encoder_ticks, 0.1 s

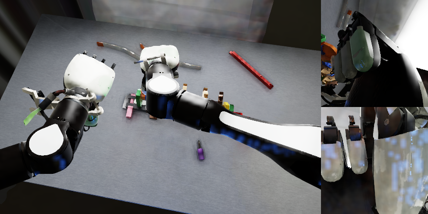R joints -7 -106 75 -66 -60 20, 479 89 135, 0 50 -87, -100 6 4, 9, tips 39 90 66, 42 58 73, 24 77 -1, 40 74 -13, 55 71 -26. L joints 13 -34 26 84 51 -8, 402 215 189, 17 -4 -98, 98 -11 17, 89, tips 14 -131 84, 17 -18 93, 15 -74 14, 32 -73 3, 49 -72 -7. Camera 152 16 750, 40 6 -92, 14 -99 0
1963,847,2897,1298,1364,2281,9,39,90,66,42,58,73,24,77,-1,40,74,-13,55,71,-26,2193,1659,2344,3001,2625,1961,89,14,-131,84,17,-18,93,15,-74,14,32,-73,3,49,-72,-7

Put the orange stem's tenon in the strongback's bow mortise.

1956,849,2892,1283,1363,2290,0,39,90,66,42,58,73,24,77,-1,40,74,-13,55,71,-26,2193,1659,2344,3001,2625,1961,94,14,-130,84,18,-19,93,15,-74,13,32,-73,3,49,-72,-7
